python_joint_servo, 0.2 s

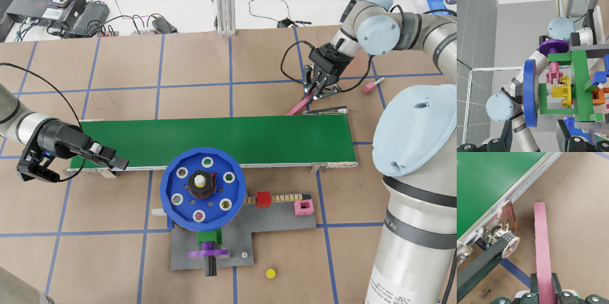R joints 82 -41 66 -91 -69 218, 692 -244 32, -32 41 -85, 78 62 0, 15. L joints -65 -115 -98 -154 49 -82, 403 216 289, -40 -91 10, 1 -11 -99, 48. Camera 179 -22 807, 41 3 -91, -2 -100 -5
right.servo_j([1.425, -0.719, 1.143, -1.593, -1.204, 3.807])
right.gripper.move(0.015)
left.servo_j([-1.141, -2.011, -1.705, -2.683, 0.849, -1.427])
left.gripper.move(0.048)

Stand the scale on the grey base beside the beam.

right.servo_j([1.430, -0.731, 1.063, -1.504, -1.204, 3.783])
right.gripper.move(0.000)
